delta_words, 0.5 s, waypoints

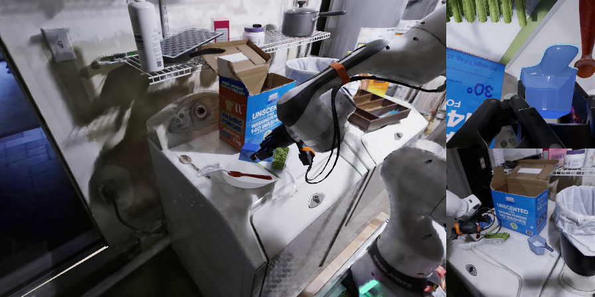R 122 493 652, -57 77 30, -42 5 -91, 53. Camera 567, 0 59 81, 100 -1 0

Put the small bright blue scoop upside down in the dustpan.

R left 20 down 11 away 3 tipleft 6 close 40
